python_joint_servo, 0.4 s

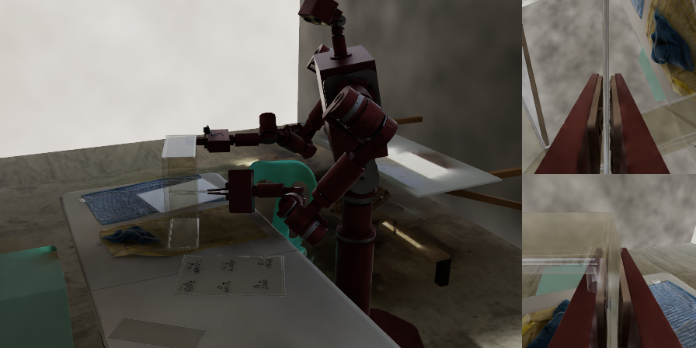R joints 133 -83 -131 -103 -33 52 50, 582 -148 304, 100 10 -1, 10 -100 0, 3. L joints 41 94 18 -77 47 85 1, 490 14 178, 98 -19 -10, -3 35 -94, 2. Base. Head 22 60. Camera 296 1954 951, 1 -94 -34, -100 -2 0
right.servo_j([2.314, -1.442, -2.282, -1.793, -0.578, 0.901, 0.873])
right.gripper.move(0.003)
left.servo_j([0.720, 1.635, 0.310, -1.335, 0.816, 1.482, 0.022])
left.gripper.move(0.002)
base.move(0.000, 0.000, 0.000)
head.move(0.392, 1.051)

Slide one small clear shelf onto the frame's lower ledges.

right.gripper.move(0.000)
left.servo_j([0.693, 1.631, 0.296, -1.310, 0.795, 1.444, 0.008])
left.gripper.move(0.000)
head.move(0.391, 1.049)
